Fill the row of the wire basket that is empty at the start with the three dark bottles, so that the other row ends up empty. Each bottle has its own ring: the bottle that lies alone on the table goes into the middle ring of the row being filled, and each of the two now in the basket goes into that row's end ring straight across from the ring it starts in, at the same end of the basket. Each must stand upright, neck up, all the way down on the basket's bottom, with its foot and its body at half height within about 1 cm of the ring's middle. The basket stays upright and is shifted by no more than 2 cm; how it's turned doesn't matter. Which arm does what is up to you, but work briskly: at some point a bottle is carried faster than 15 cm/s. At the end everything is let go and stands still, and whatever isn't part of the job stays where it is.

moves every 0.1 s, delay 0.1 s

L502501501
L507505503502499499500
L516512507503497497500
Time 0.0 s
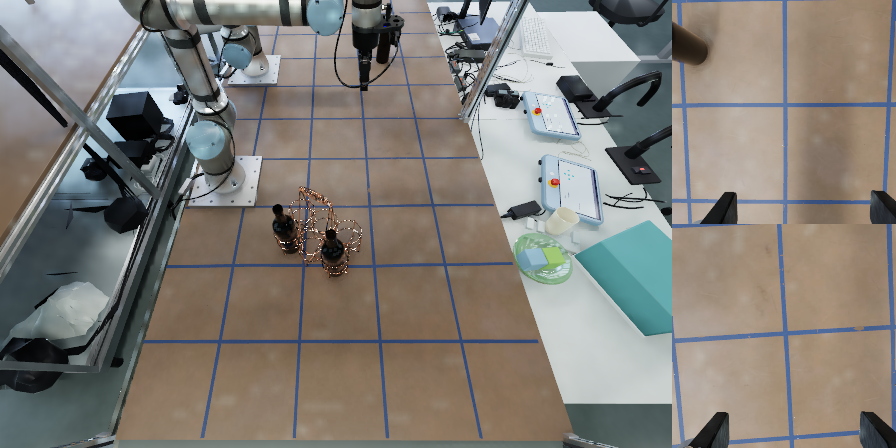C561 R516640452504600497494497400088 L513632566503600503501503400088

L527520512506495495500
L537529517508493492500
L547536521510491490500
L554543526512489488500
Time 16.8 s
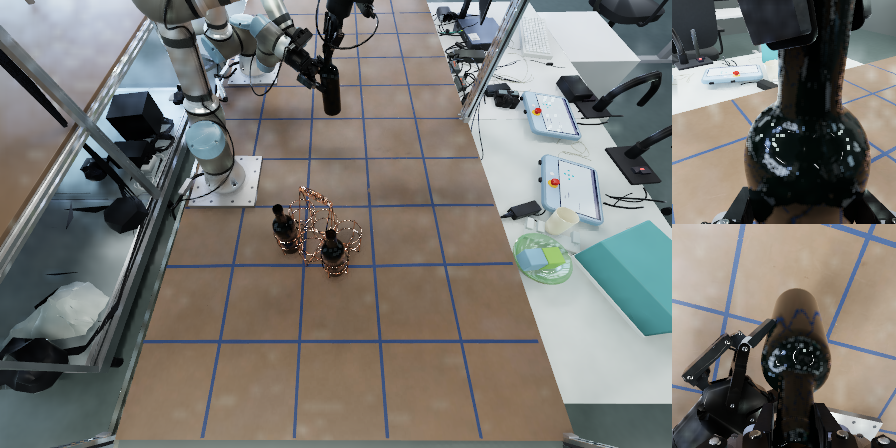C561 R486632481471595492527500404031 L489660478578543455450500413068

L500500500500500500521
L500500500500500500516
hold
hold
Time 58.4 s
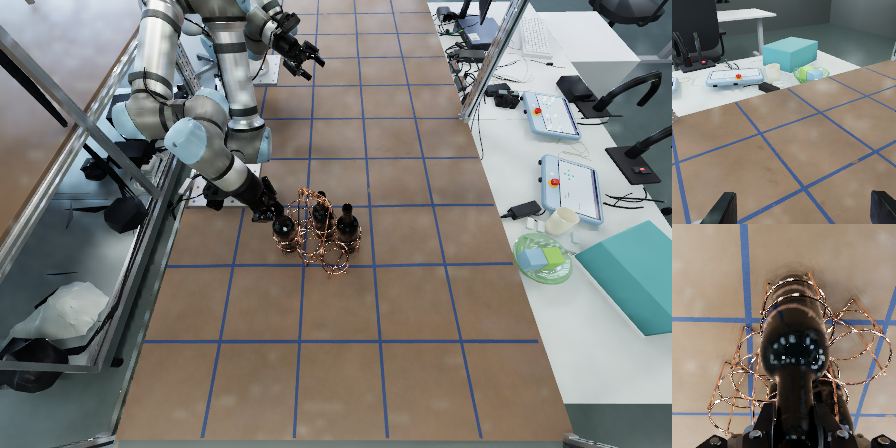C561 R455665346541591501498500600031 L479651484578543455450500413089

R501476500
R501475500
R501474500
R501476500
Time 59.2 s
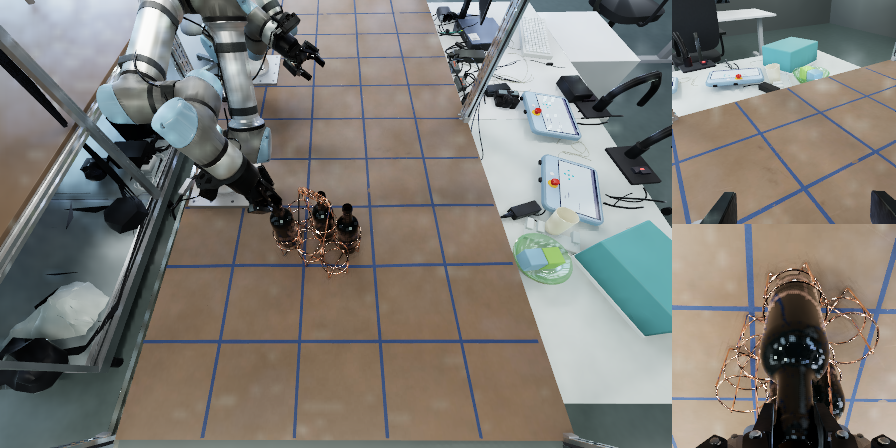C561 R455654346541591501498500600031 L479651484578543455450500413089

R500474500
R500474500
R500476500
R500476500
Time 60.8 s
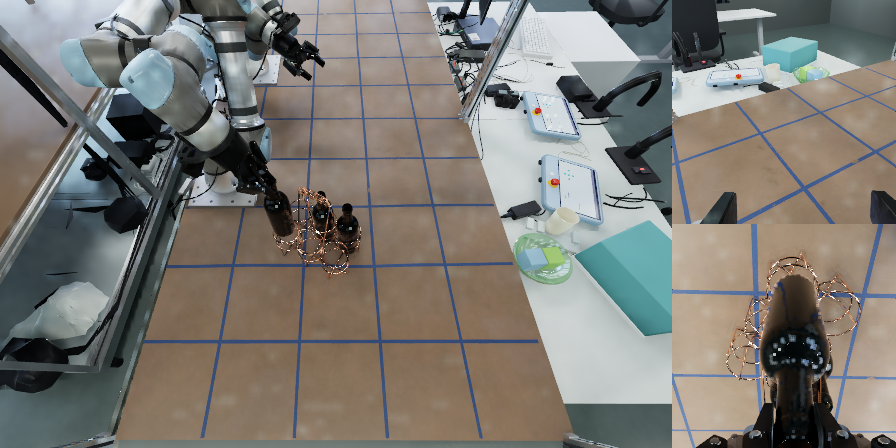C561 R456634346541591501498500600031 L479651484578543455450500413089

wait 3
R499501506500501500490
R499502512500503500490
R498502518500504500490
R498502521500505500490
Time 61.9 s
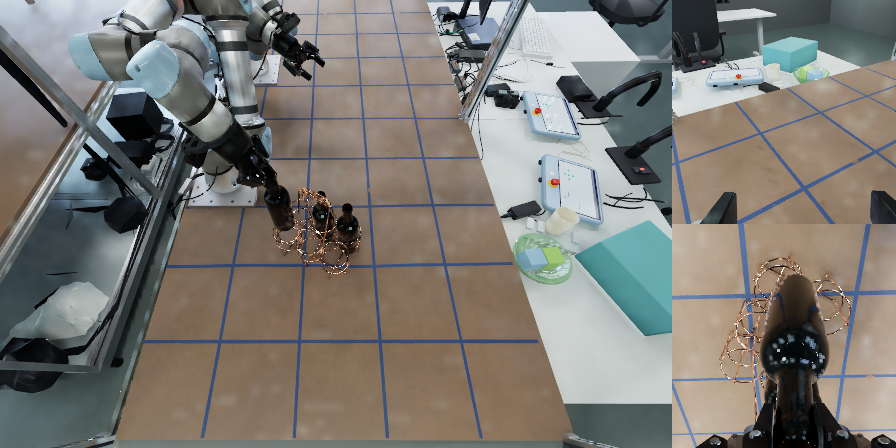C561 R456634352541591498504501600031 L479651484578543455450500413089

R509500522500508500490
R510500522500508500490
R511500522500509500490
R511500521500509500490
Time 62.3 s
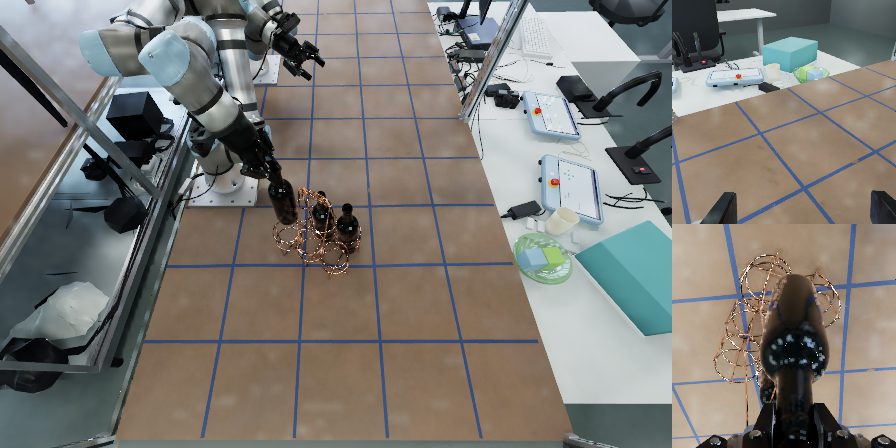C561 R458634357540591495511501599031 L479651484578543455450500413089

R514500519500509500490
R516500517500509500490
R518500515500509500490
R518500513500508500490
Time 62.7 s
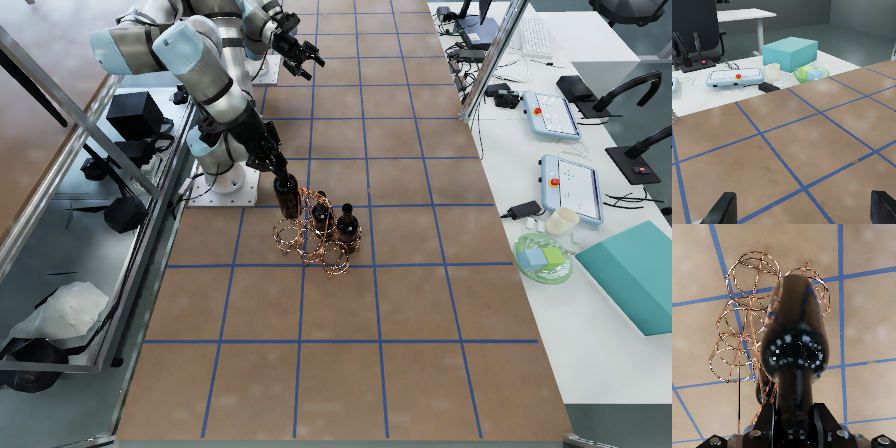C561 R461634362540591492518501598031 L479651484578543455450500413089

R516500510499506500490
R515500508499504500490
R512501506
R509502504
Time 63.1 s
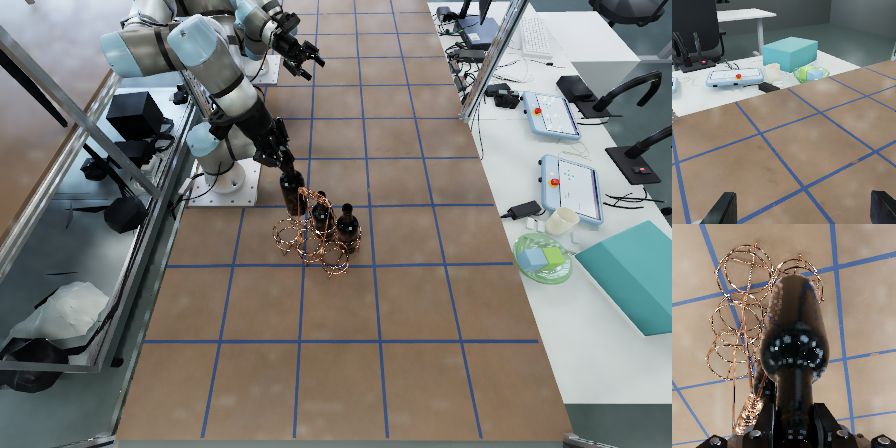C561 R465634364539591489523501597031 L479651484578543455450500413089

R506504503
R504507502
R502512501
R501516500
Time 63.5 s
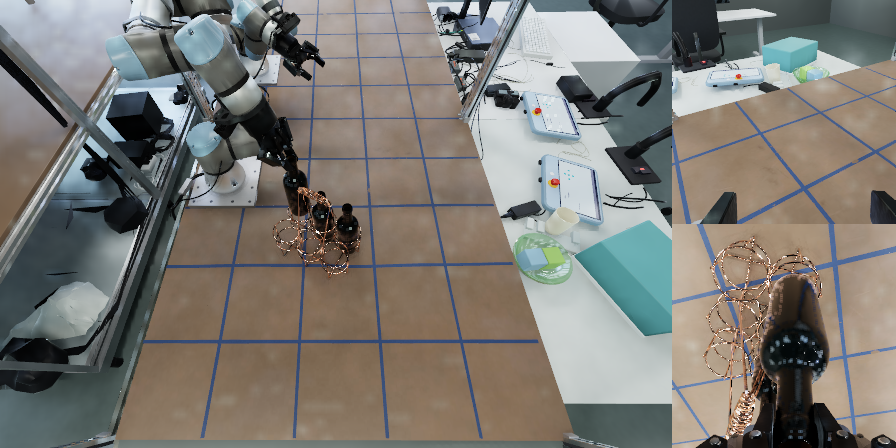C561 R466635365539591489524502597031 L479651484578543455450500413089

R500520500
R500523500
R500524501
R500525501
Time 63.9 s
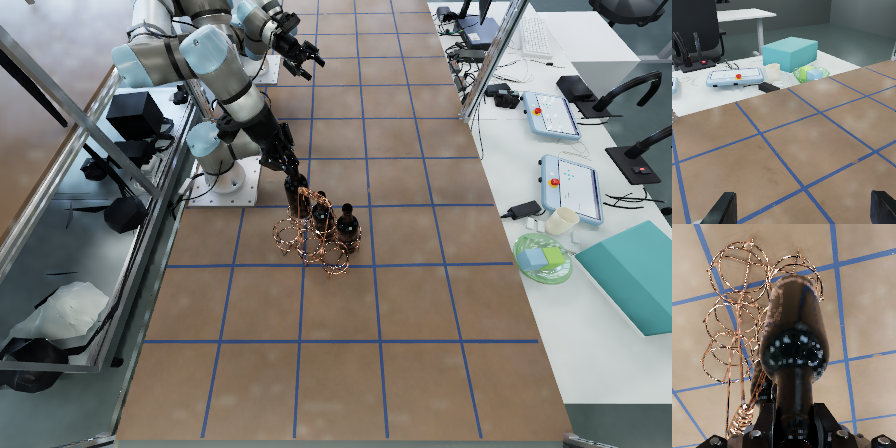C561 R466640364539591489524501597031 L479651484578543455450500413089

R500525501
R500520501
R500520501
R500520501
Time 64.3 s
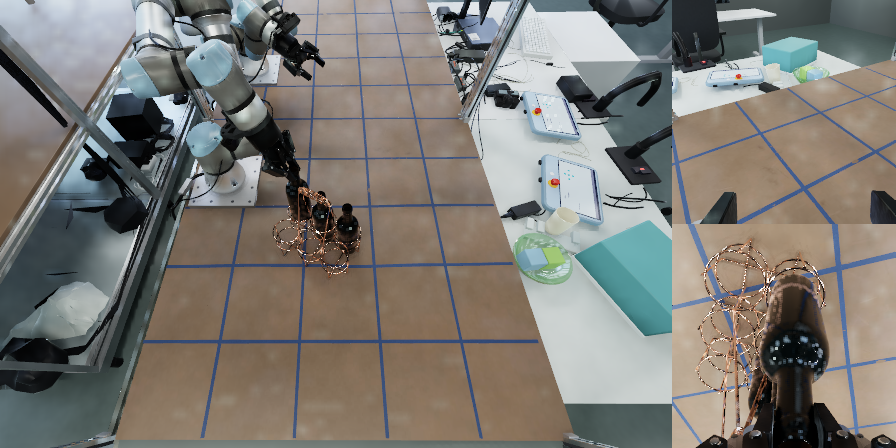C561 R466646365539591489524501597031 L479651484578543455450500413089

R500522501
R500523500
R500524500
R500520500
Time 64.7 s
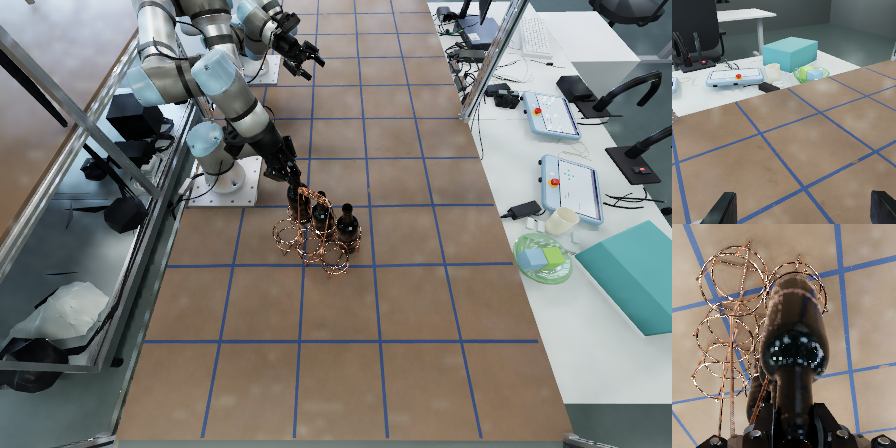C561 R466651365539591489524502597031 L479651484578543455450500413089

R500520500
R500521501
R500522501
R500524501
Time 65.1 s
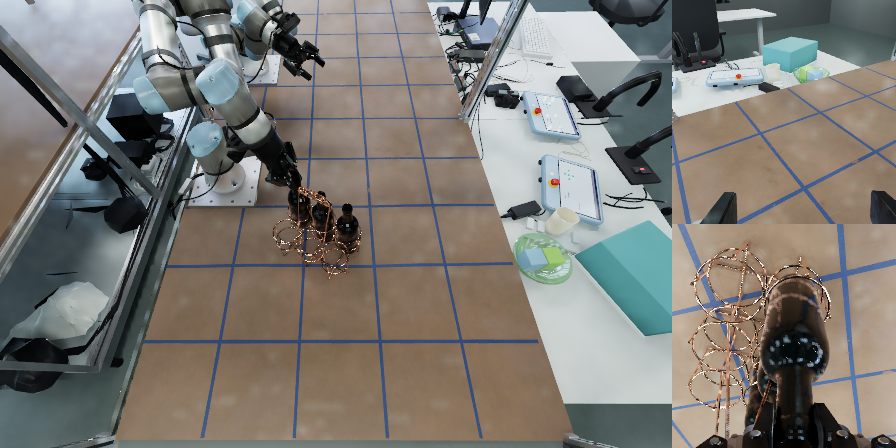C561 R466655365539591489524502597031 L479651484578543455450500413089

R500525501
R500520500
R500518500
R500517500
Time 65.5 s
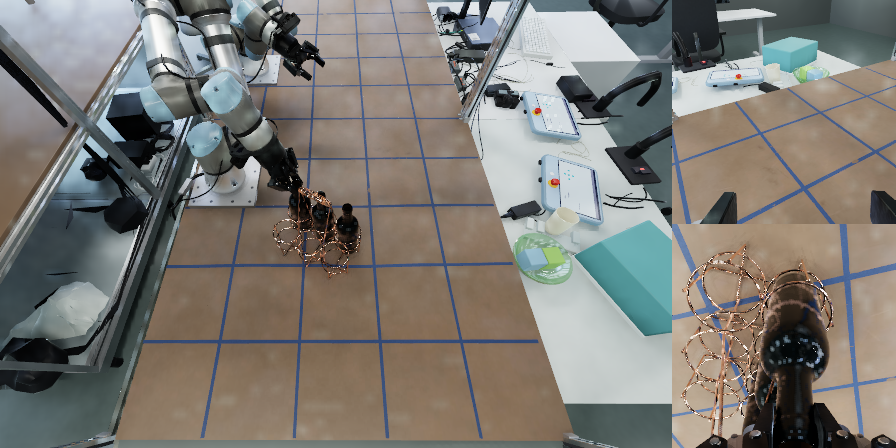C561 R466661365539591489524502597031 L479651484578543455450500413089

R500515500
R500513501
R500510501
R500508501
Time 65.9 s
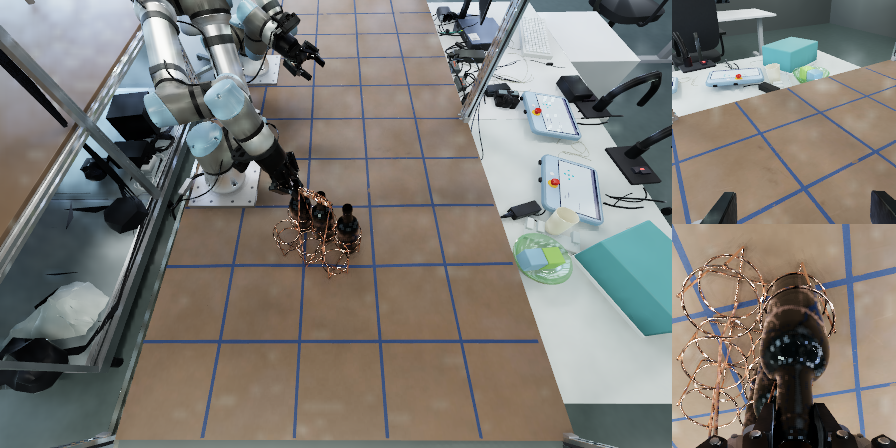C561 R466665365539591489524502597031 L479651484578543455450500413089

R500506501
R500504500
R500503500501500500514
R500502500501500500512
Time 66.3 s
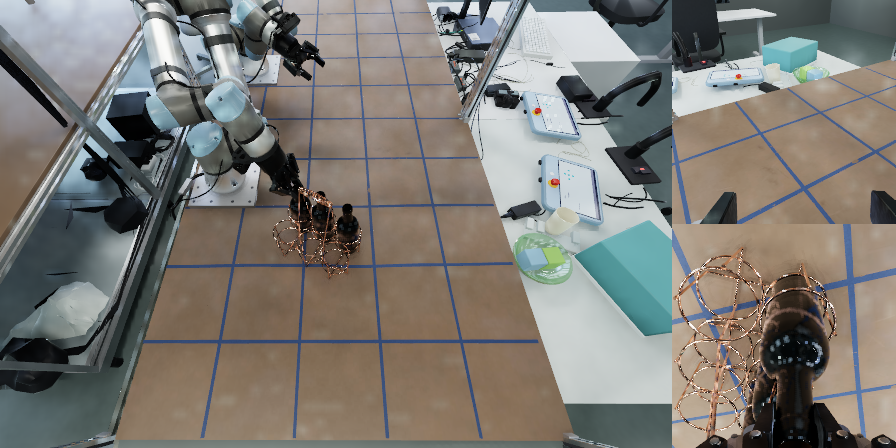C561 R466666365539591489524502597031 L479651484578543455450500413089

R500502501501500500512
R500502501501500500512
R500501501500500500510
hold
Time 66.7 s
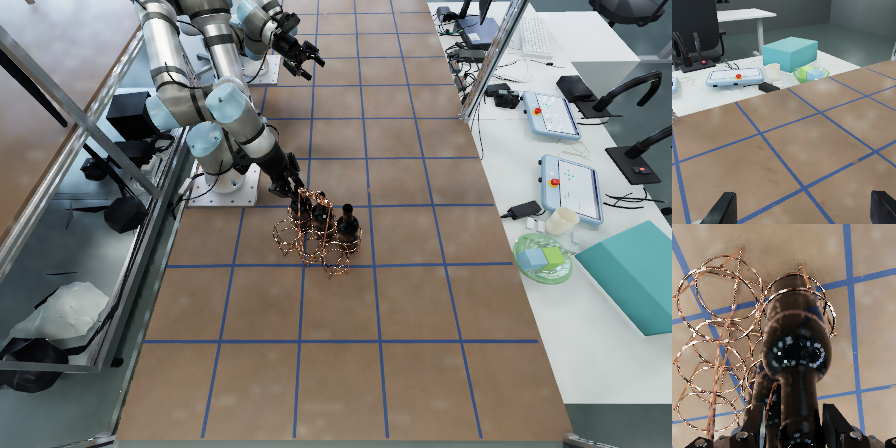C561 R467666365539591489524501597042 L479651484578543455450500413089

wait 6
R497495500
R495489501
R493484502
R491480502
R491478502
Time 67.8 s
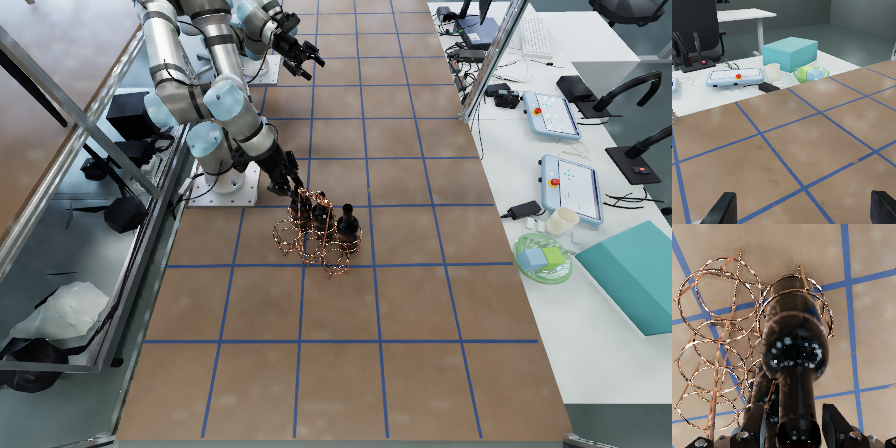C561 R466664365539591489524501597043 L479651484578543455450500413089

R490477502
R492481501
R492480502500500500540
R492480502500500500540
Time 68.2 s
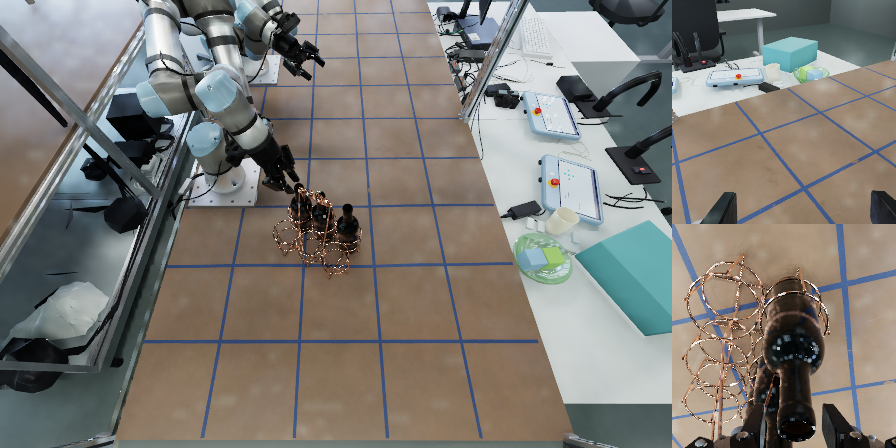C561 R463659366539591489524501597043 L479651484578543455450500413089

R491479502500500500540
R491478502500500500540
R490477502500500500531
R490477502500500500517
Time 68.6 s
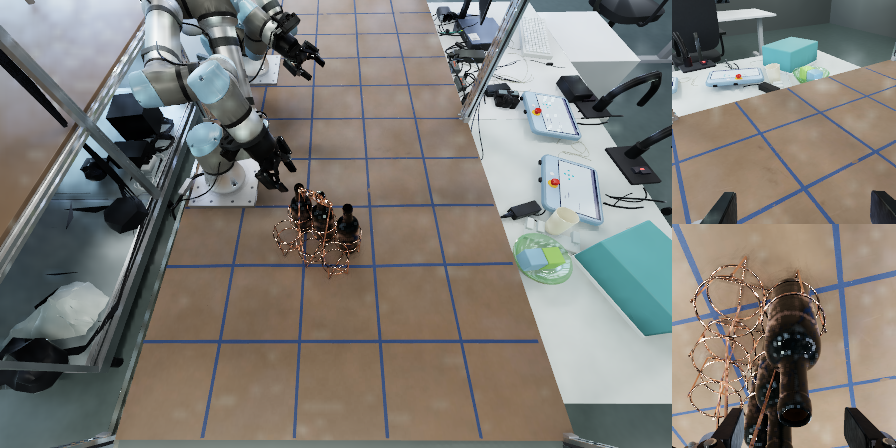C561 R461654366539591489524501597077 L479651484578543455450500413089

R492480502500500500505
R494486501500500500505
R497491501
R498495500
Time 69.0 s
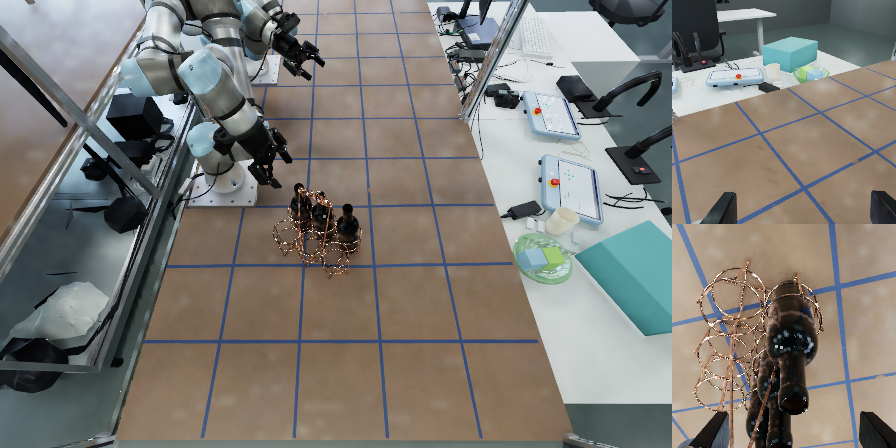C561 R459650367539591489524501597088 L479651484578543455450500413089

R499497500
hold
hold
hold
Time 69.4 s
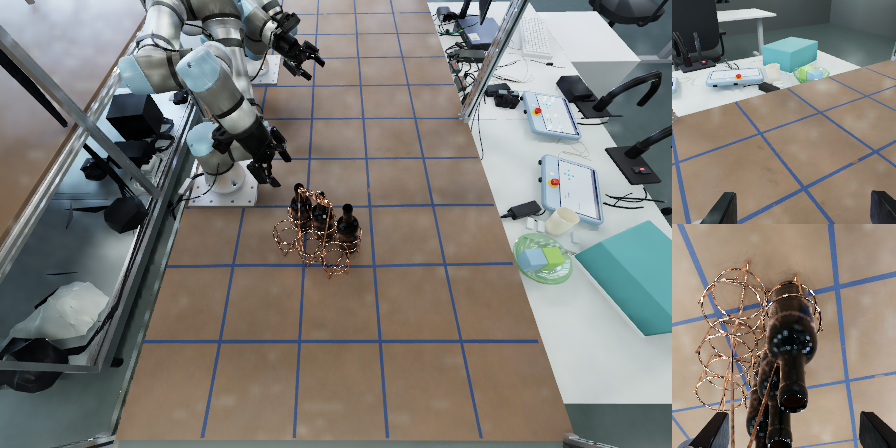C561 R459649367539591489524501597088 L479651484578543455450500413089

hold
hold
hold
hold
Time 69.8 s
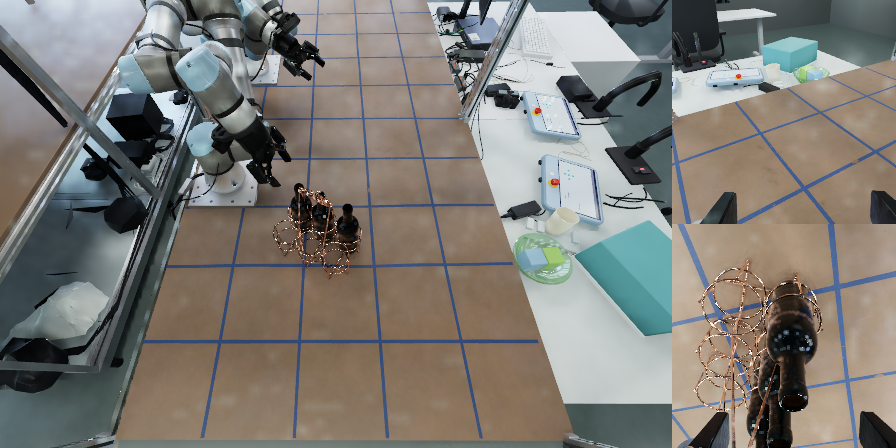C561 R459649367539591489524501597088 L479651484578543455450500413089

hold
hold
hold
hold
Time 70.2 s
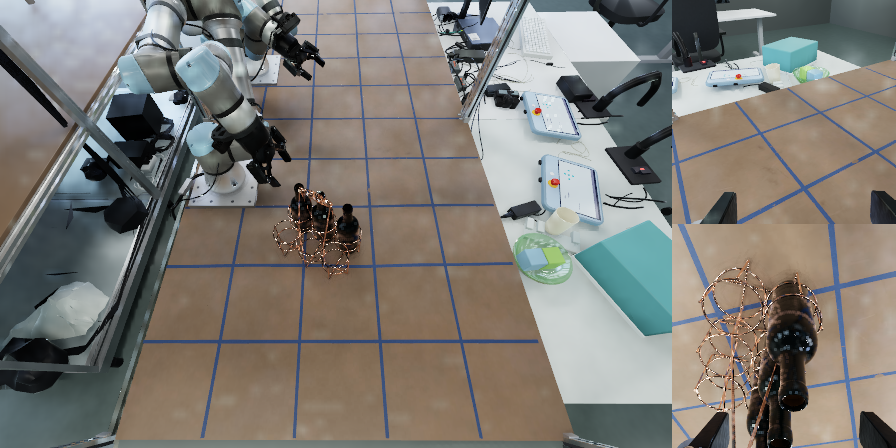C561 R459649367539591489524501597088 L479651484578543455450500413089

hold
hold
hold
hold
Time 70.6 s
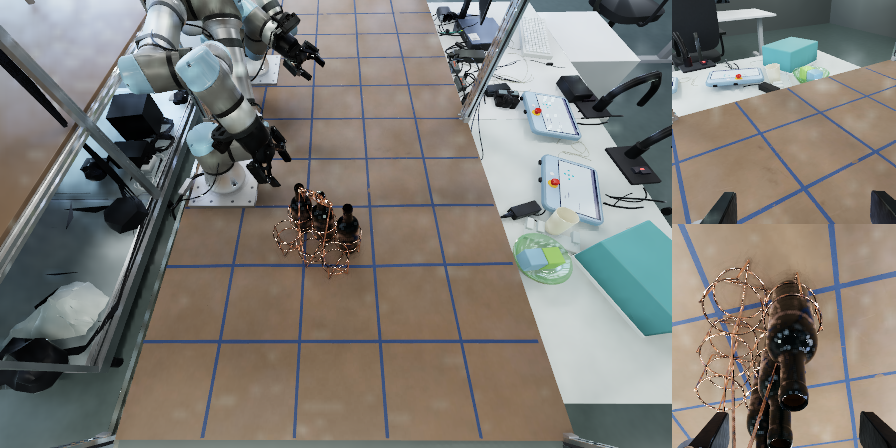C561 R459649367539591489524501597088 L479651484578543455450500413089

done
